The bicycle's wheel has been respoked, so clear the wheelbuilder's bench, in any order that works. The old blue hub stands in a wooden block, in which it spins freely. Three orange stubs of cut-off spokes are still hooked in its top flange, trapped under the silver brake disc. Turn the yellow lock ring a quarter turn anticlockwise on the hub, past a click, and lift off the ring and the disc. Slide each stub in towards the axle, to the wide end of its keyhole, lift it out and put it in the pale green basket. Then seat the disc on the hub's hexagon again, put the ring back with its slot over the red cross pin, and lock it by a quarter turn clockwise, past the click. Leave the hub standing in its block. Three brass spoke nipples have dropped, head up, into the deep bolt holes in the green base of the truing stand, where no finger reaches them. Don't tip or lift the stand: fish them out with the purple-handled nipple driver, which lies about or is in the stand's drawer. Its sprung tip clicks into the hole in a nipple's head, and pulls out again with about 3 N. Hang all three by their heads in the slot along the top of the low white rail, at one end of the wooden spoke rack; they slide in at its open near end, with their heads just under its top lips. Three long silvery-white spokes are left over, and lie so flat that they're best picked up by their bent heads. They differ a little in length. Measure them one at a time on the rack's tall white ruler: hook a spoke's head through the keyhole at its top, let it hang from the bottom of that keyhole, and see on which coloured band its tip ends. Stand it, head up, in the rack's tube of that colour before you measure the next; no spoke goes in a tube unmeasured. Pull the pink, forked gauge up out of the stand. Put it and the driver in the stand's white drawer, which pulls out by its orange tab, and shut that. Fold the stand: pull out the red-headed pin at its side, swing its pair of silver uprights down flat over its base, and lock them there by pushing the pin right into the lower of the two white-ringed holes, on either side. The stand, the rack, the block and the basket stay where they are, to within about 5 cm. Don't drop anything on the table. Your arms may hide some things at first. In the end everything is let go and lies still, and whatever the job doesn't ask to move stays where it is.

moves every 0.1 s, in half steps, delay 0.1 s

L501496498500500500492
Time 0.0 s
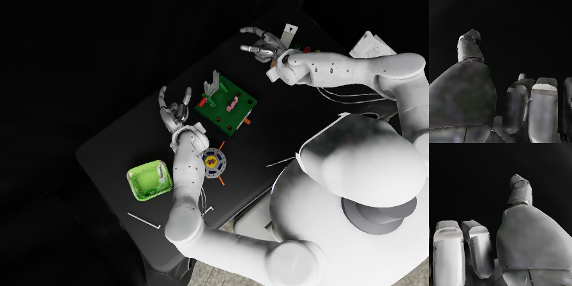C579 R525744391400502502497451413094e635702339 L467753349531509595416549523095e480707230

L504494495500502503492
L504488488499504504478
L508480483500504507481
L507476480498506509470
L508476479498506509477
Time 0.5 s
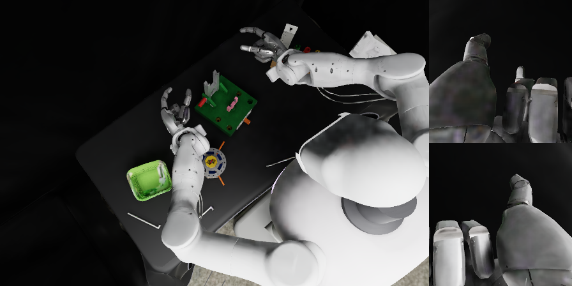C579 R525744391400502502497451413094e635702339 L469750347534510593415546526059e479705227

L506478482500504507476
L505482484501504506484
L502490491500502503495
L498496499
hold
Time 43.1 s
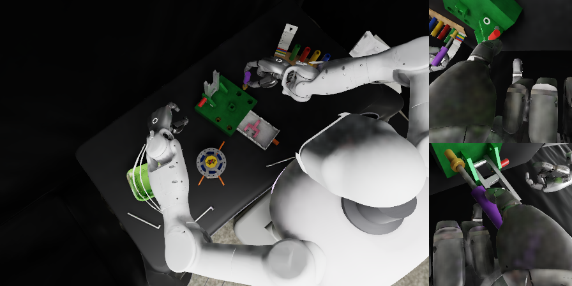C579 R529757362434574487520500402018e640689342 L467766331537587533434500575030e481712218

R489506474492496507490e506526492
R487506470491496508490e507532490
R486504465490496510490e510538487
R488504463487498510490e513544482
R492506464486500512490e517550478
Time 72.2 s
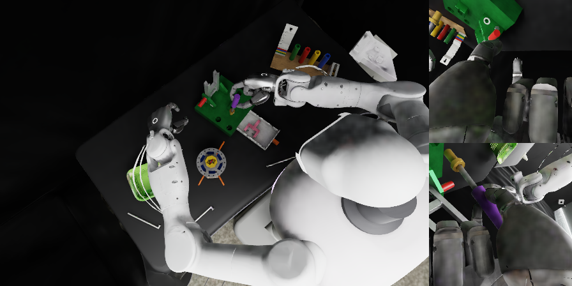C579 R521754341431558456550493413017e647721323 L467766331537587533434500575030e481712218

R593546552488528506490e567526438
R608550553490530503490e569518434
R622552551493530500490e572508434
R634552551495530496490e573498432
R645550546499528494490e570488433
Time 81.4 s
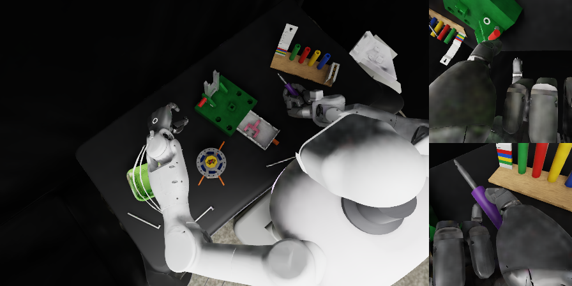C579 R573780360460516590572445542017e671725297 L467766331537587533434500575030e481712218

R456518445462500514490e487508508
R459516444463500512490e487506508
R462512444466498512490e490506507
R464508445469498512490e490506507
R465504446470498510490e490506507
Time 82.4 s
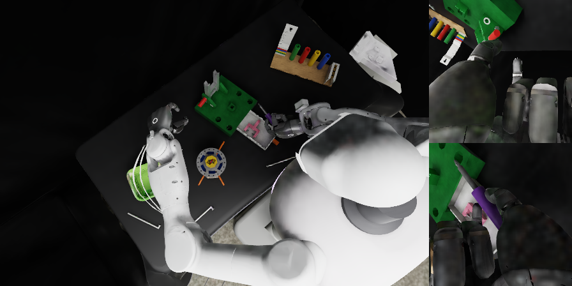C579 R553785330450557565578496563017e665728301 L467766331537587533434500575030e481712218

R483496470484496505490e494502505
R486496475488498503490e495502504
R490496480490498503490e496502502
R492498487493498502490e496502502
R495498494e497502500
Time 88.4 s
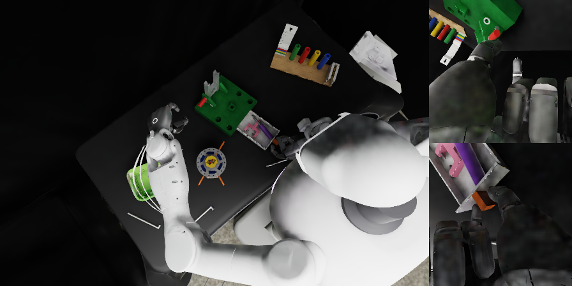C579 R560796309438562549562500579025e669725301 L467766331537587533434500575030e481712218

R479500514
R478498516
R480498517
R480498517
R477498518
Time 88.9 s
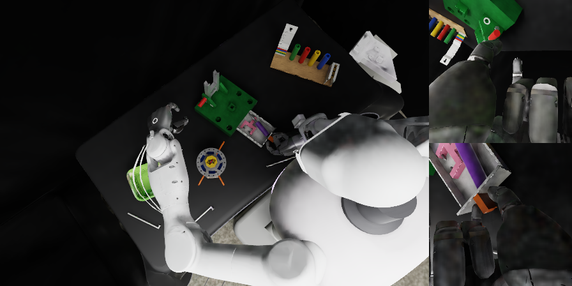C579 R555796314438562548562500579025e665727302 L467766331537587533434500575030e481712218

R484500511
R486500512
R481500516
R477498518
R486498512
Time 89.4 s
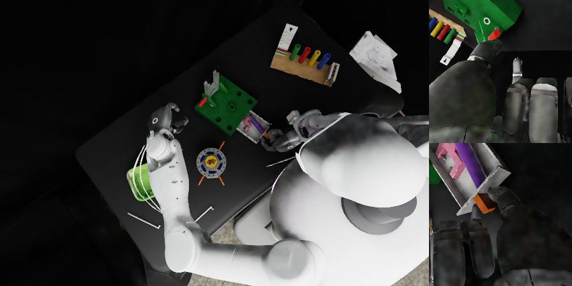C579 R550796317438562548562500579025e661729303 L467766331537587533434500575030e481712218

R486498512
R481500516
R477498518
R484498511
R486498509
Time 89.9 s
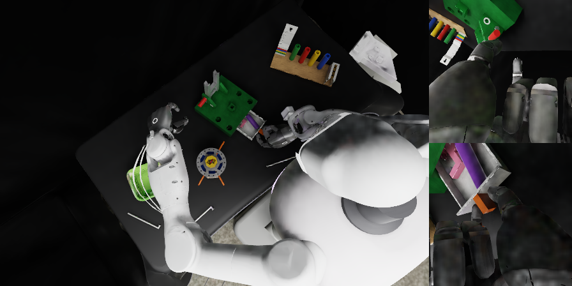C579 R546796321438562549562500579025e656731304 L467766331537587533434500575030e481712218

R482500514e482500517
R477500518e478498519
R485498514
R486498512
R481500516
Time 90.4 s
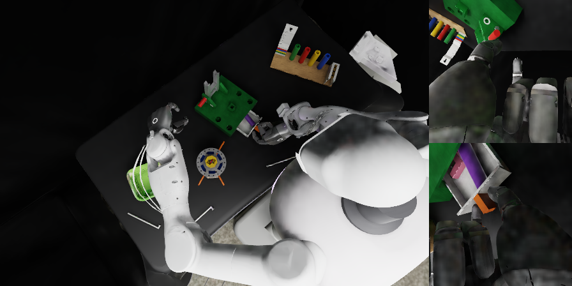C579 R541796324438562549562500579025e652732307 L467766331537587533434500575030e481712218

R477498518
R486498509
R486498509
R481500516
R477498518
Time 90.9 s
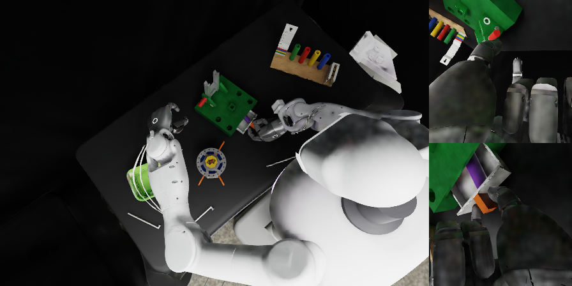C579 R537796328438562549562500579025e647733308 L467766331537587533434500575030e481712218

R486498512
R487498510
R481500516
R484500511e485496514
R487498508e489494514
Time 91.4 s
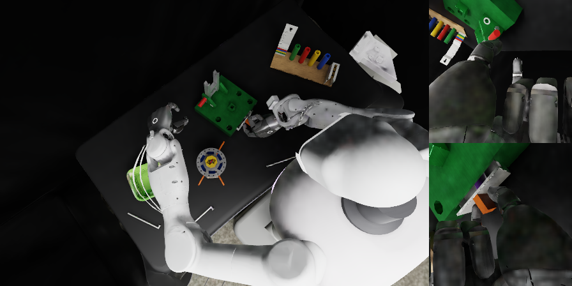C579 R532796331438562548562500579025e642733310 L467766331537587533434500575030e481712218

R488498513
R491498508
R498496503
R506474495
R513454490
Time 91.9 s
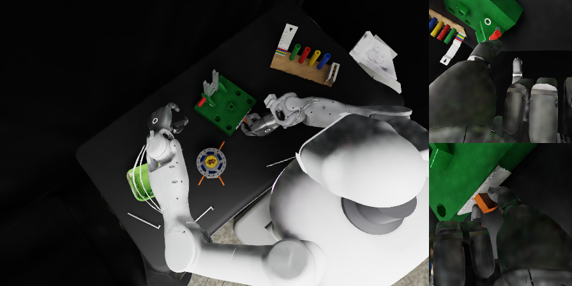C579 R530794332438562548561500579025e641732312 L467766331537587533434500575030e481712218

R516450492
R514444495
R508468499
R503494502
hold
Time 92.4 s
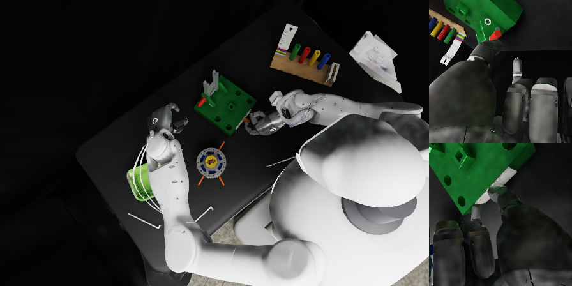C579 R533783331438562548562500579025e647730313 L467766331537587533434500575030e481712219

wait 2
L530512530e505504524
L586530582e516506569
L598528589e518502579
L551506546e510500540
L508498509
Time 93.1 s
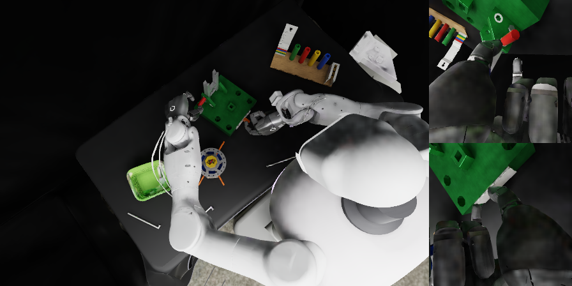C579 R533783331438562548562500579025e647730313 L481771344537587533434500575030e484713230

hold
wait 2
L506520509e510510513
L519554522e530526533
L528558523e534528535
L519528512e517514518
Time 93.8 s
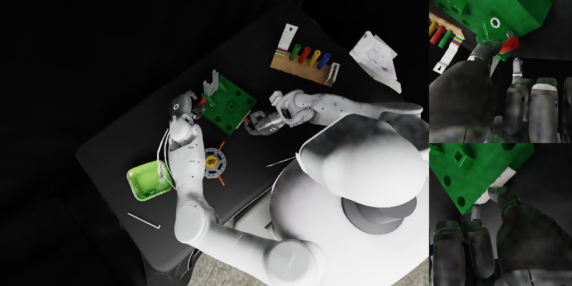C579 R533783331438562548562500579025e647730313 L483778347537587533433500575030e487715234

L505504504
hold
hold
hold
L500500500500498500470
L500500500500498500470
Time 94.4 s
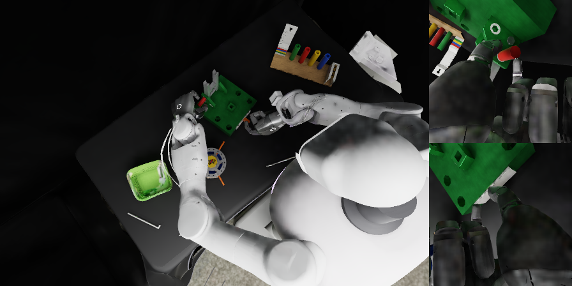C579 R533783331438562548562500579025e647730313 L485780348537587533433500575022e489717236

L501500498500500500489
L501500498500500500489
L500502500500500500489
L498500499
L498500496
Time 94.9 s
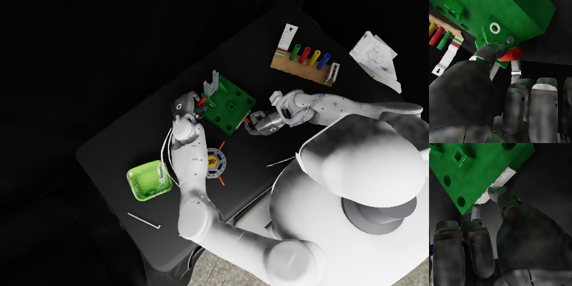C579 R533783331438562548562500579025e647730313 L485780348537587534433500574013e489717236

L494500491
L491500488
L493502490
L493502490
L493500490
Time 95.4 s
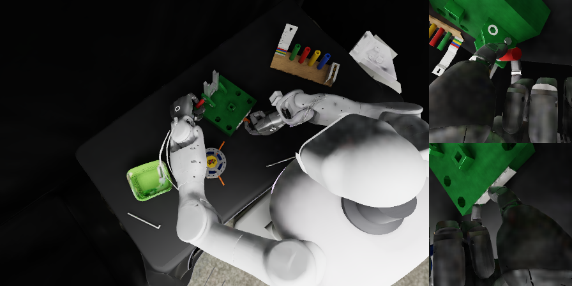C579 R533783331438562548562500579025e647730313 L483780346537587534433499574013e488717234

L494500491
L493500492
L496502495
L496502495
L495500494
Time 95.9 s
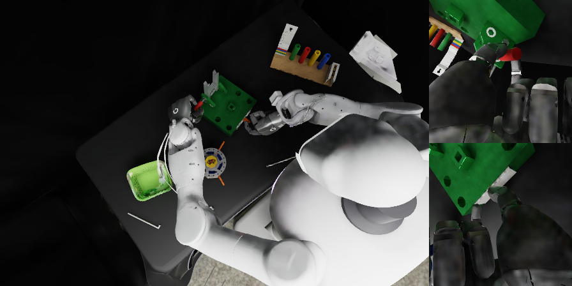C579 R533783331438562548562500579025e647730313 L482781344537587534433500574013e487716232

L495500494
L496500495
L496500495
L494500495
L495500496
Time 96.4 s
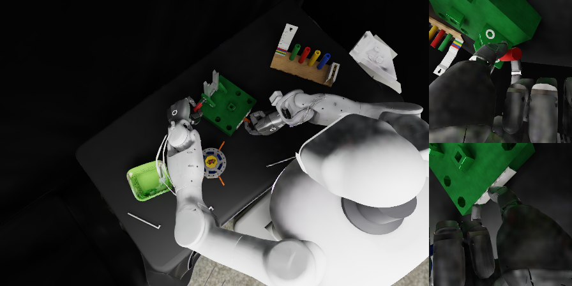C579 R533783331438562548562500579025e647730313 L481781342537587533433500575013e486716231

L496500495
L495500494
L494498495
L495498496
L496500495
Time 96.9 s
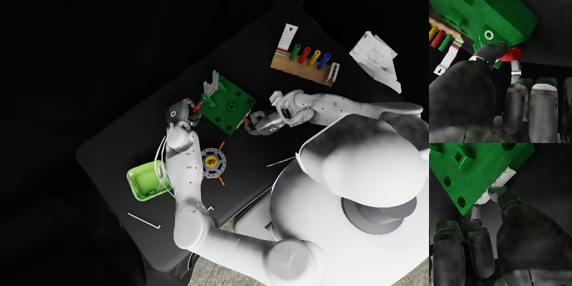C579 R533783331438562548562500579025e647730313 L480781341537587533433500574013e486716230

L498500496
hold
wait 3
R510488493500500500505
R520476487500500500505
R530470483500500500509
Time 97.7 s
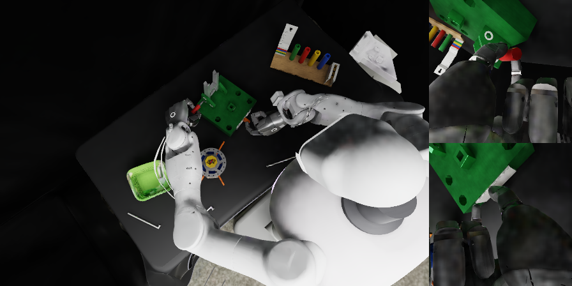C579 R535780329438562549562500579029e649728314 L479781340537587534433500574013e486716229

R536462479500500500507
R521480488e525476514
R507498498e508486513
hold
hold
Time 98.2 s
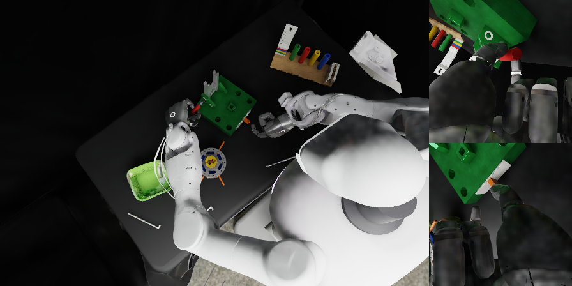C579 R540776327438562549562500579035e655725315 L479781340537587534433500574013e486716229

hold
R497500500e500500500
R496500505504500501500e497500500
R497500510507500500500e497500500
R495500516511500498500e495500504
R493500522516500499500e492500507
R492500527518500499500e492498507
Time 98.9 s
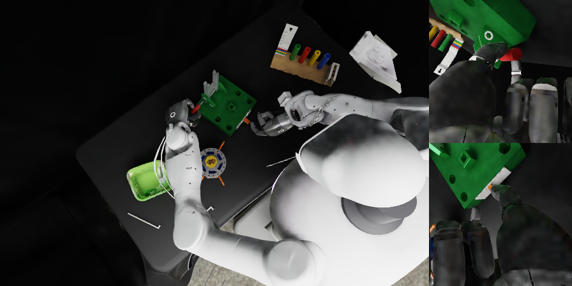C579 R539776329438559553562494578035e654725316 L479781340537587534433500574013e486716229

R489498532521500498500e488498509
R488496536524498501500e488498509
R487494540527498500500e487498510
R485490544530498500500e484498511
R481484546533498500500e483496512
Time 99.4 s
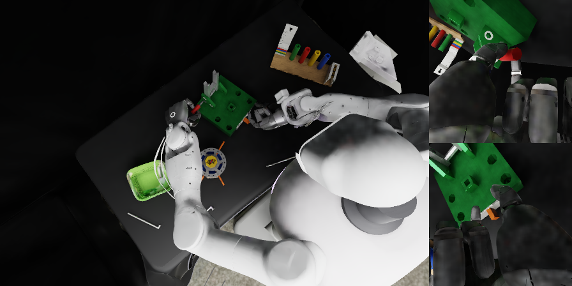C579 R536775339438545564561476576035e651724318 L479781340537587534433500574013e486716229

R480482547536496499500e482496514
R478476549539496502500e482494514
R476470549540496503500e481494516
R473464550543494502500e478492516
R470458547546492502500e478492516
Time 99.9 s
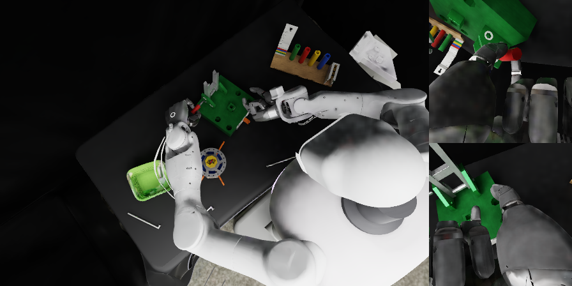C579 R530769352435519574558450564035e646723322 L479781340537587534433500574013e486716229

R468454543548492503500e477490518
R466448539548490503500e477490518
R464442535550488503500e477488518
R462438527553486502500e477486518
R462434521553486502500e476486519
